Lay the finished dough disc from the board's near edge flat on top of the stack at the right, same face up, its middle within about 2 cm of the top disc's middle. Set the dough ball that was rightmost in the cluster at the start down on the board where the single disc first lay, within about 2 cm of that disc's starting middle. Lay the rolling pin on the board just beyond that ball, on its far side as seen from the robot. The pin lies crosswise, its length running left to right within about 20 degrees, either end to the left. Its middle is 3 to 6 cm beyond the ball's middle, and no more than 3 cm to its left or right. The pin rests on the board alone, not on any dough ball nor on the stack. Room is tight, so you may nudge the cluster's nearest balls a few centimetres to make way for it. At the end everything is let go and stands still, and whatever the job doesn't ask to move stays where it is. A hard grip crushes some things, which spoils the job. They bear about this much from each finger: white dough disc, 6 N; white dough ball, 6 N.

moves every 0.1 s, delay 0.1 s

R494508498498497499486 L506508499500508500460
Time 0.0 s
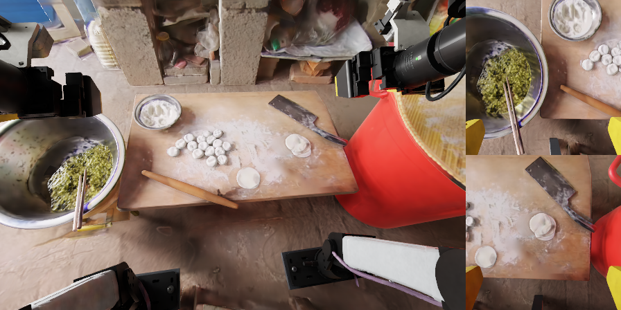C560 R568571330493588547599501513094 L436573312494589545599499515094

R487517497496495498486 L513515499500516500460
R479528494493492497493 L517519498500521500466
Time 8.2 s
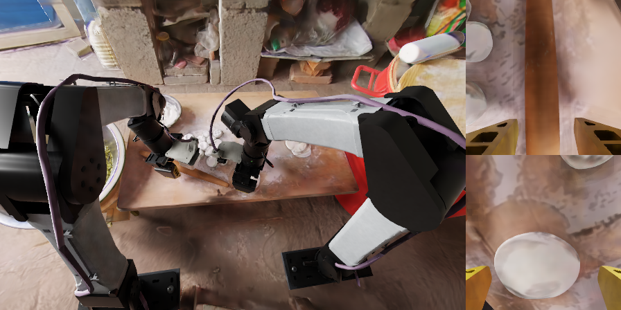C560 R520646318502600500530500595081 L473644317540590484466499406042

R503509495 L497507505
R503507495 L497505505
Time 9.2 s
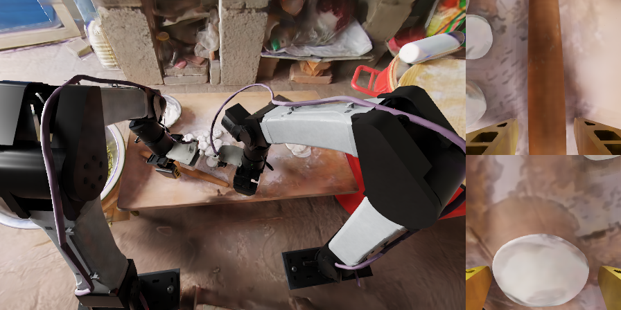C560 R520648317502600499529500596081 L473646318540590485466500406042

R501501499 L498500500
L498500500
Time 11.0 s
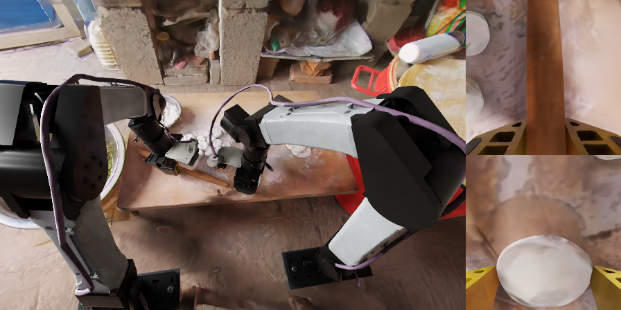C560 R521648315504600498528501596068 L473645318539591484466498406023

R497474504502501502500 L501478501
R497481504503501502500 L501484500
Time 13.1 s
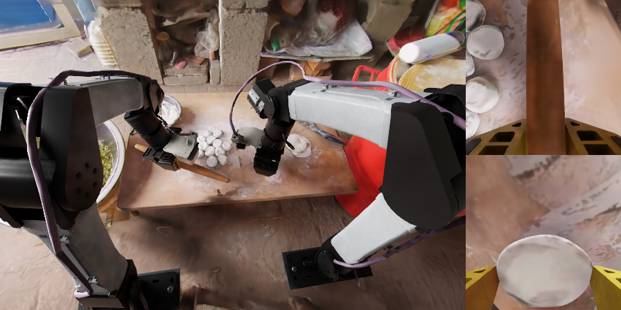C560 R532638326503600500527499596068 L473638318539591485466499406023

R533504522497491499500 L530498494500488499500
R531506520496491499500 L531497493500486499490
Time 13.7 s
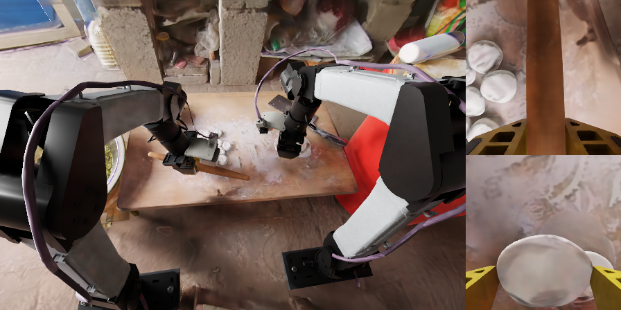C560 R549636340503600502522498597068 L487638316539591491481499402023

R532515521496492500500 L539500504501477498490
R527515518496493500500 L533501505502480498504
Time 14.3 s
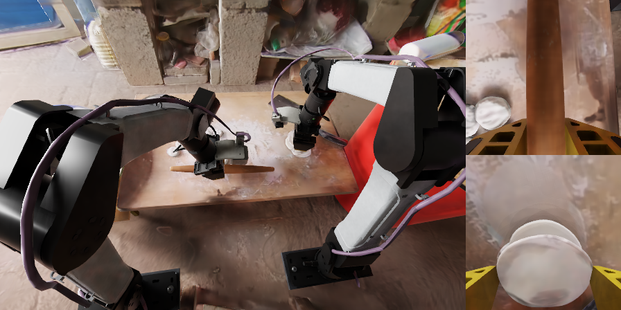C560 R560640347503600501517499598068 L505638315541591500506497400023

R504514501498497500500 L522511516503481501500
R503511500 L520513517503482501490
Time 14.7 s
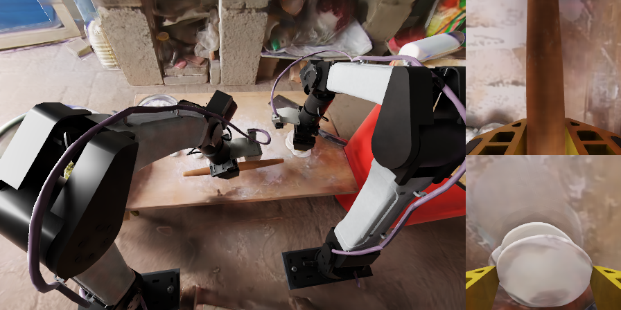C560 R560642348503600501516498599068 L512639317541591506521497402023

R503511498 L510515516503492501500
R503510498 L509512517504495501490
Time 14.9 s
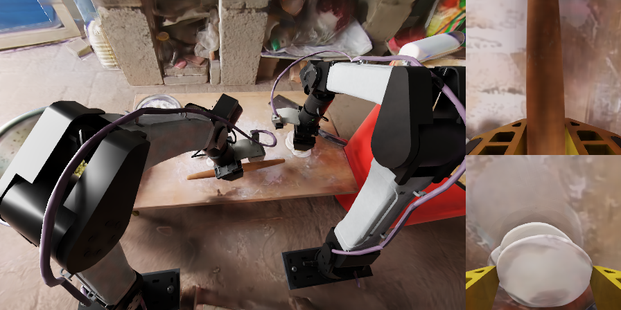C560 R561642348503600501515499599068 L514641317540591506526495403023

R502508498 L509510518505497500490
R500504498 L510510517505498500504
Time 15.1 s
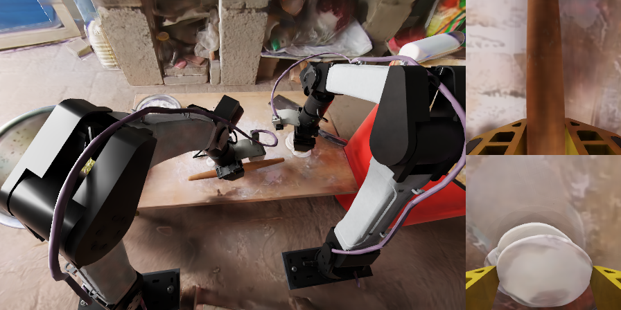C560 R561643348503600500515500599068 L514642318540592507527495404023

R500502498 L509508514505498500500
R500501497 L507510512505499501490
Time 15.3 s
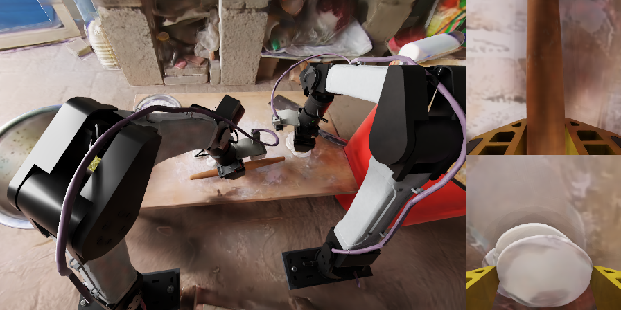C560 R561644349503600500514500599068 L515643319540591507528495404023

R500501498 L506511511505499501490
L504510511505499501504
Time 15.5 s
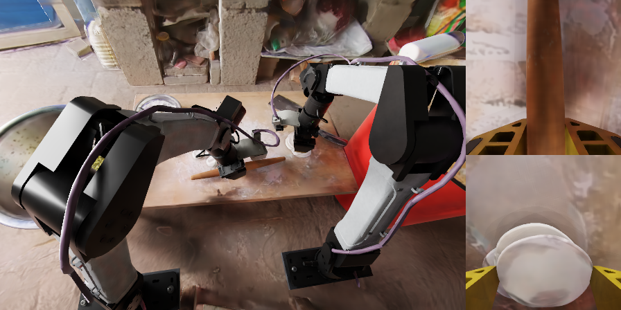C560 R561644348503600499514500599068 L516644319540591507528496404023

L504509510504499501500
L503507509504499501490
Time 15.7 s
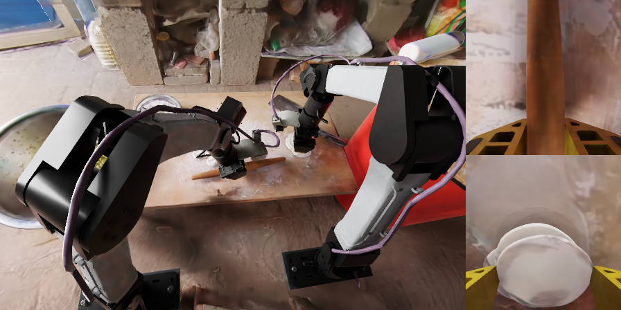C560 R561644348503600499514500599068 L516644320540591508528496404023

L503507509504499501490
L503506509504499501504
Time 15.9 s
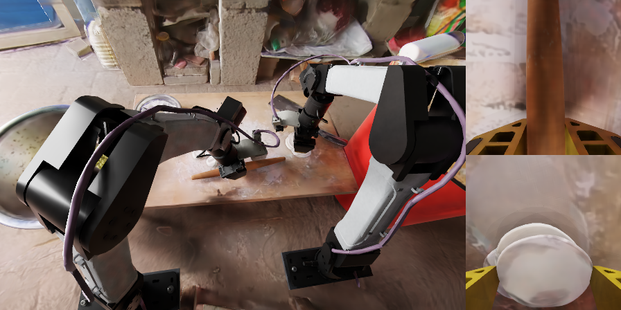C560 R561644348503600499514500599068 L516645320540591508528496404023

L503507509504499501500
L503506507503499500490
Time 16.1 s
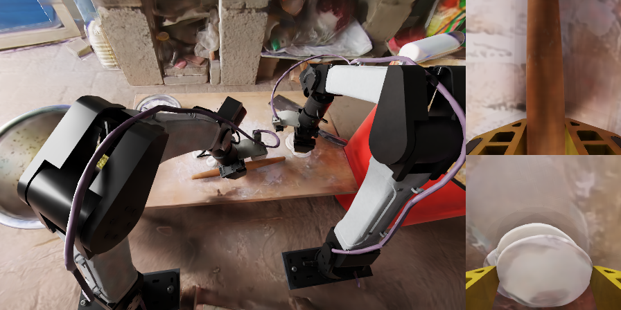C560 R561644348503600499514500599068 L516645320539591509528497404023

L502503505
L501501503502499500504
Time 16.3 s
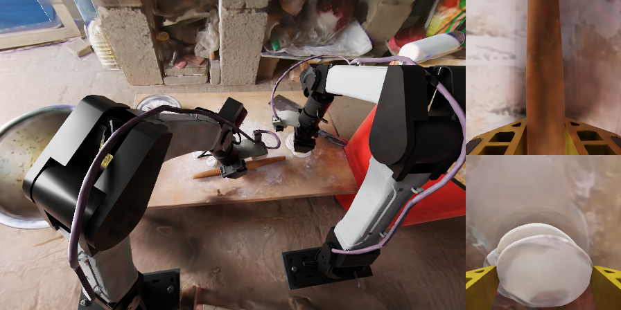C560 R561644348503600499514500599068 L516646321539591510528498404023

hold
L499501499500500500490
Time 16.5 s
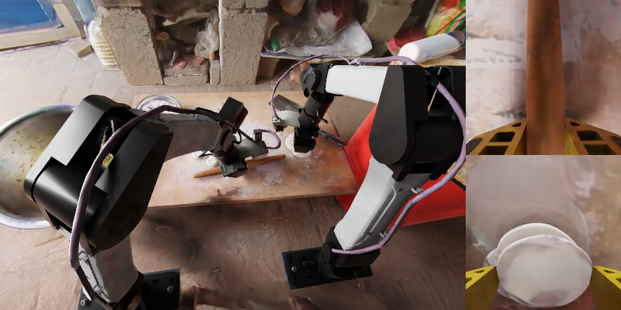C560 R561644348503600499514500599068 L517646322539591512529500404023

L499501498
L499502497499500500504
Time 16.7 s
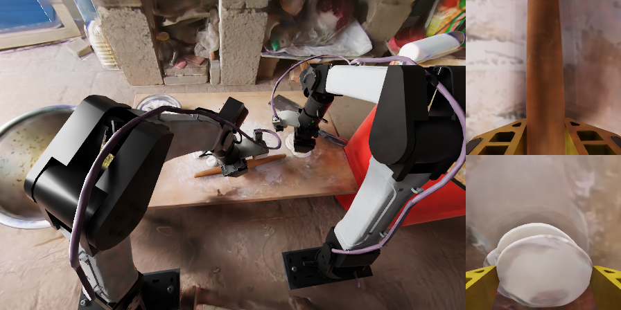C560 R561644348503600499514500599068 L517646323539591512529500404023

L498502497
L498502497499500500490
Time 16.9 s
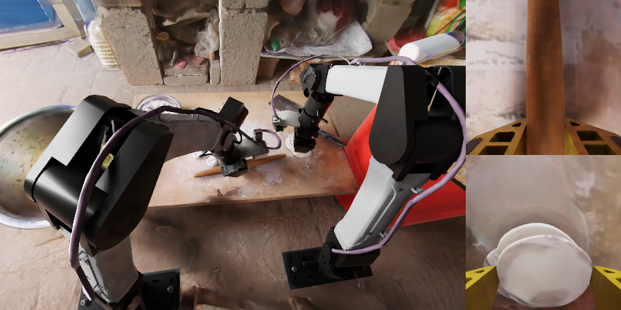C560 R561644348503600499514500599068 L517646323539591512529500404023

L499501497
L499501498499500500504
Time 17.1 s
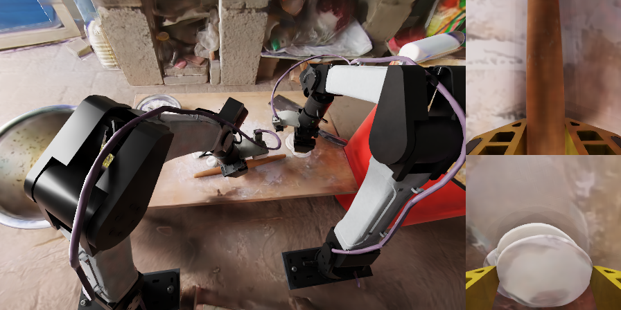C560 R561644348503600499514500599068 L517646322539591512529500404023

L499501498
R499500500500500501510 L499500499499500501516
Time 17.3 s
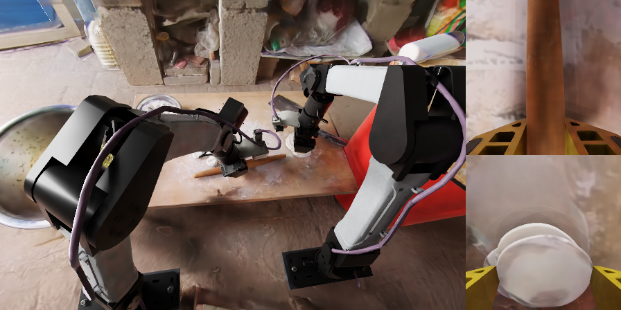C560 R561645348503600499514501599068 L517646323540591512529500404023

R499500500500500501510 L500500499499500501516
R497485500500500501506 L498495500499500500511
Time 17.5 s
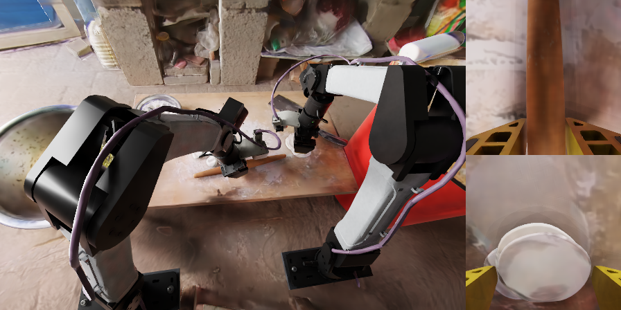C560 R561645348503600499514501599072 L517646322540591512529500404027

R494471500 L497489501
R479463500500497505500 L491478499
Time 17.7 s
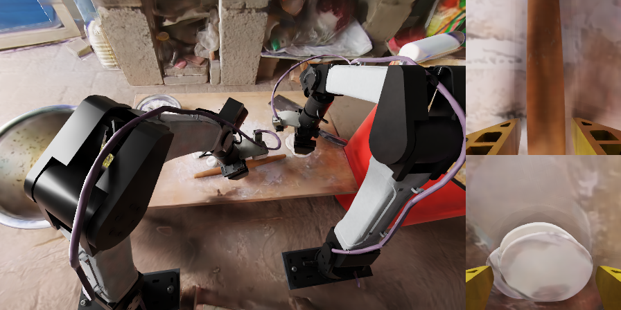C560 R561644348503600498514502599077 L517646322539591512529500404038

R464460500501493511500 L487467497
R454470497501490514500 L476460496
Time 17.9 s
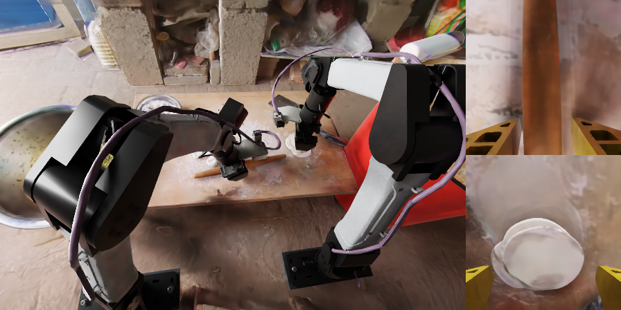C560 R561641348502600497514502599077 L516646321539592511529499404038

R450478495501489516500 L468457496502501498500
R454484496502490516500 L467464493
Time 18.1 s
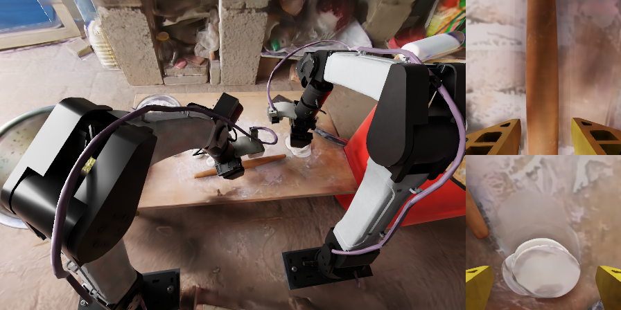C560 R553637348495600496509504600077 L512640321538592511531499405038

R455487498502489516500 L463474487
R454488501503489517500 L461481482499504500500
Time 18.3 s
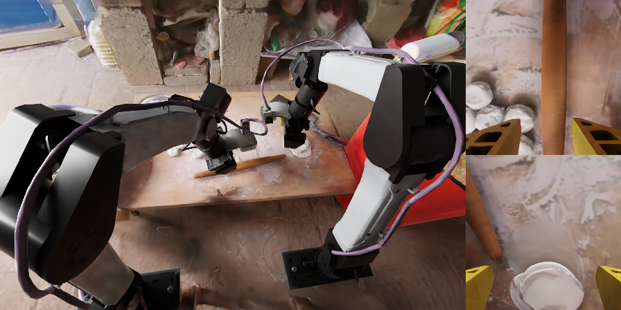C560 R547636347488599494504506600077 L506635321539591513532500405038

R454489502503489516500 L461483483499504500500
R453493502503489517500 L460480484500504499500
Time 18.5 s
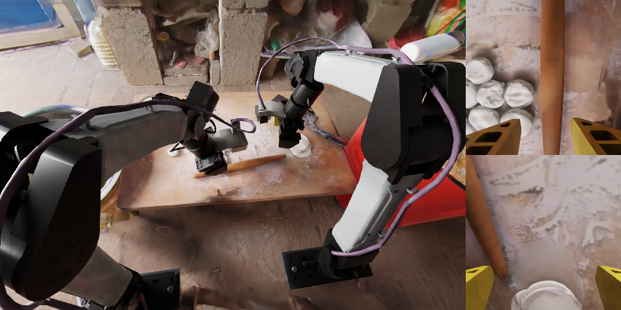C560 R541635346482598494499506600077 L500633319538592512532500405038

R452497502503488517500 L461479485500504499500
R453500502502489517500 L463481484500505499500
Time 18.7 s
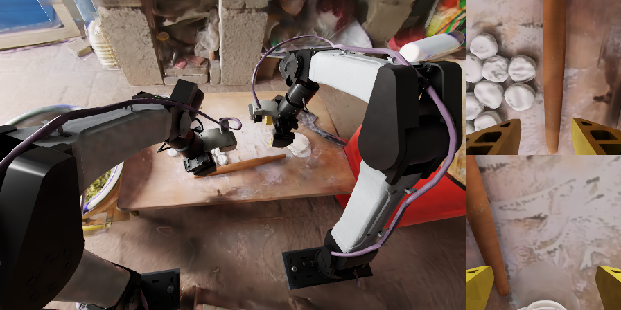C560 R536634346477597493495506600077 L495632318538592513532500405038

R453501502502488517500 L463481483500505498500
R453501503503489517500 L464482482500505498500
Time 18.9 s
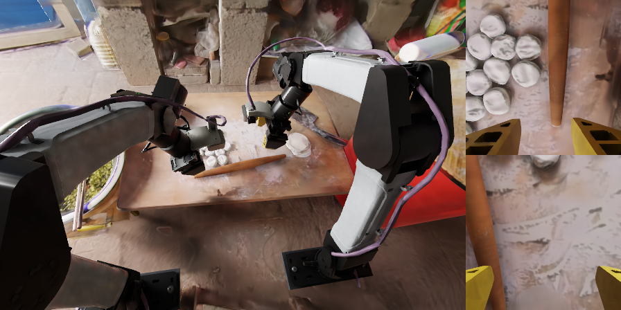C560 R529635345469595490488507599077 L487629317538592514533501406038

R456500503503489517500 L466483482499505498500
R465498503503492514500 L477485484500505498500
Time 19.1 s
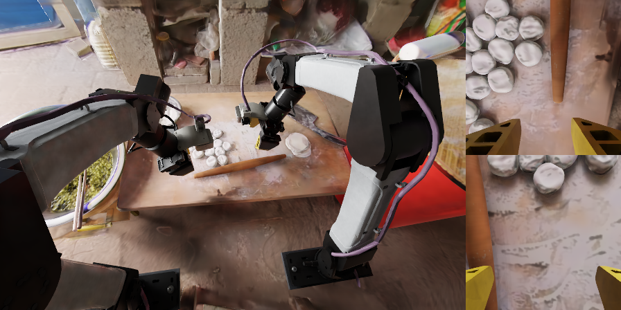C560 R523637344463592488483506598077 L480627316538592514533501406038

R471498503504494510500 L483487485499506498500
R476498503504496507500 L486487487500505498500
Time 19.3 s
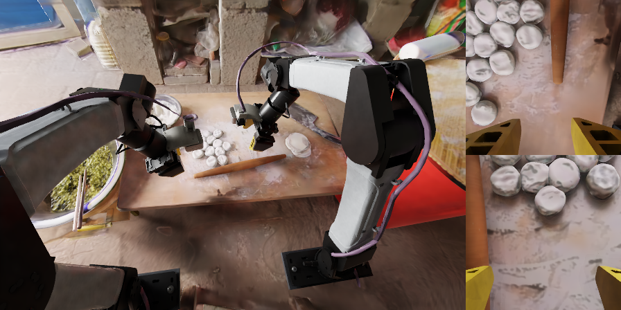C560 R519637344460590486480506598077 L476626314538592514533500406038

R478499502504497505500 L486486489500504498500
R481501501503498504500 L487485491501503498500
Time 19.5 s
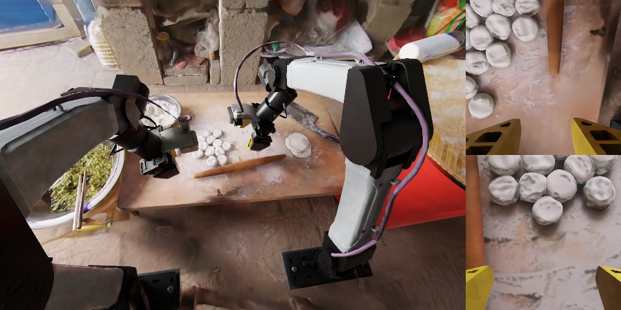C560 R517637344457590487478504598077 L473625313538592512531499405038

R484502501502499503500 L490485493501504498500
R486503500501500503500 L492485494502503498500
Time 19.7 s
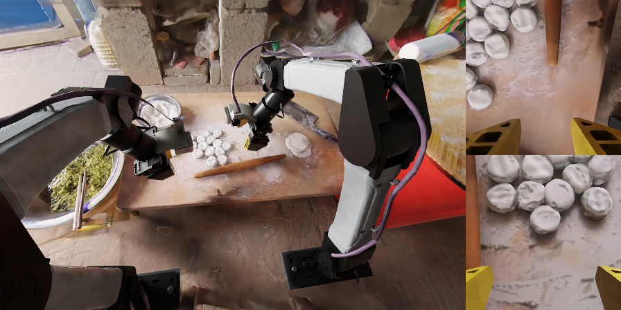C560 R515637344457589488477502597077 L471625312538592511531499405038

R487503498 L494485496502503497500
R487503498 L494484497503503497500
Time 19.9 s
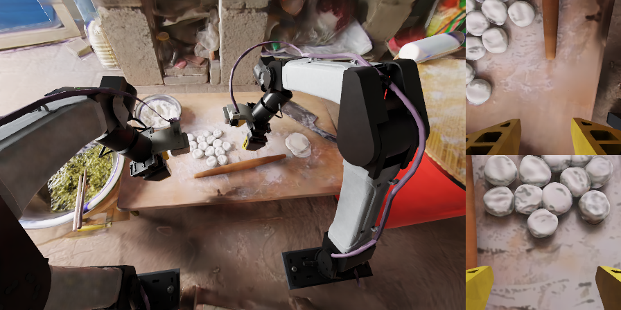C560 R513637345456589489476501597077 L469625311538592510531498405038

R487503497 L494484497503502497500
R488503497 L495484498503502498500
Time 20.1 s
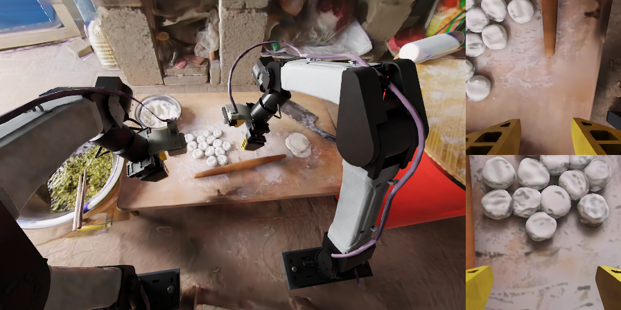C560 R512638345456589489477500597077 L467624310538592510530498405038

R490503497 L498485499503502498500
R492502497 L501486500502502498500
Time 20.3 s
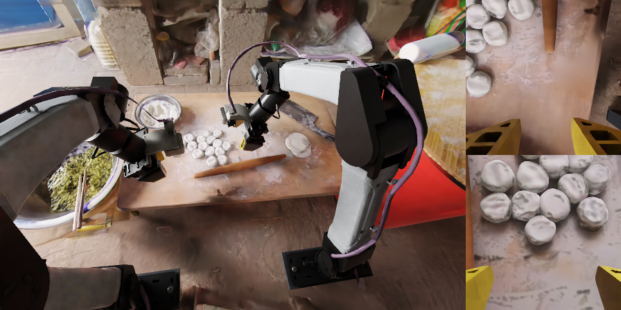C560 R512638345456589489477500597077 L466624310538592510530498405038

R493502497 L501486500502502498500
R493502497 L501487500502502498500
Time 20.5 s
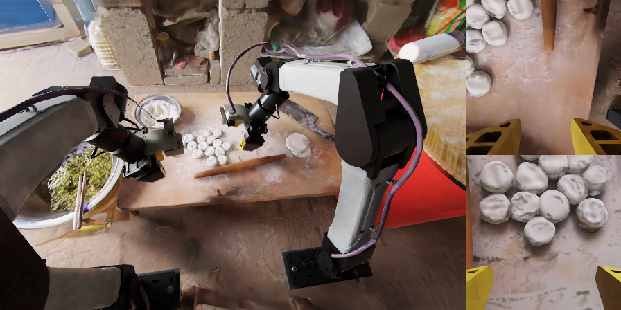C560 R511638345456589489477500597077 L466624310538592510530498405038

R494502497 L501488500502501498500
R495501498 L502490500502501498500
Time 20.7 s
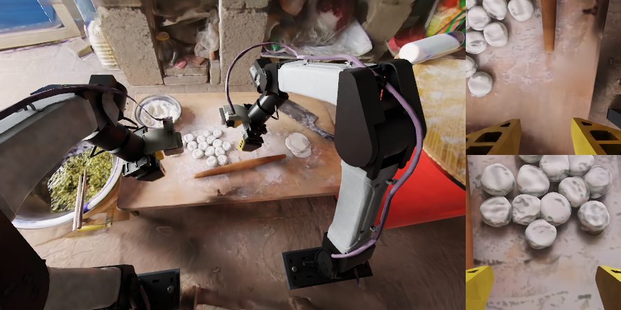C560 R511638344455589489477501597077 L466623310539592510529499404038

R498500499 L502493499
L501496500
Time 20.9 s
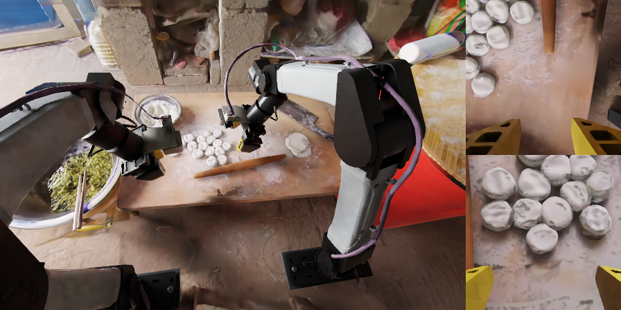C560 R510638344455588488476501597077 L466622310539591511529499404038

hold
hold
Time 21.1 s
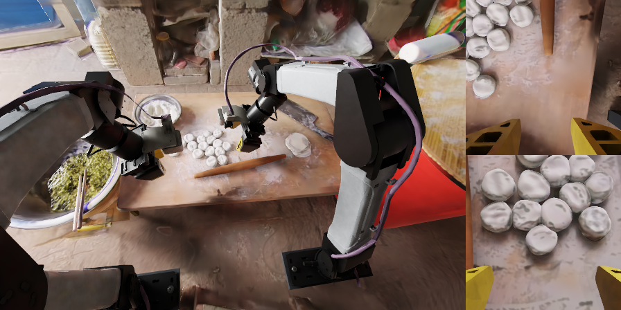C560 R510638344454588489477500597077 L466620310540591511528500404038

hold
hold
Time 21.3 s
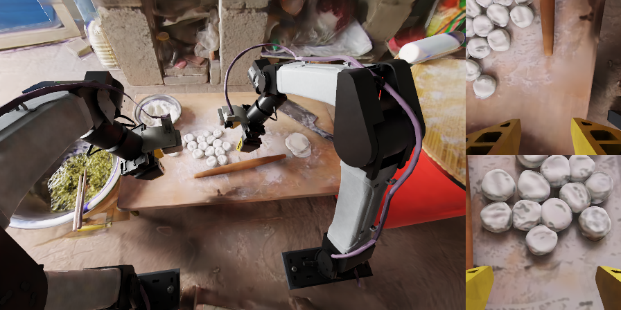C560 R510638344454588489477500597077 L466620310540591511528500404038

R500500500500500500461
R500500500500500500461
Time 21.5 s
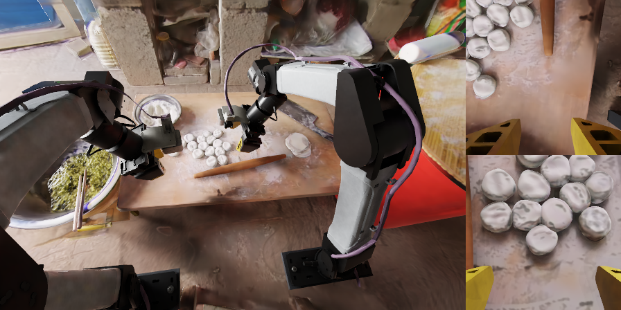C560 R510638344454588489477501597069 L466620310540591511528500404038

R500500500500500500479
hold
